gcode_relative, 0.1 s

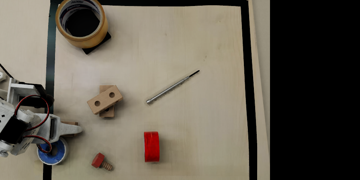R 117 -70 14, -6 4 -100, -100 7 6, 69. Camera 286 -73 549, -1 14 -99, 100 1 -1

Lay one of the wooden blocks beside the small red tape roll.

G91 G1 X1.0 Y-0.8 Z0.7 A-0.6 B-1.0 C0.2 S28.9
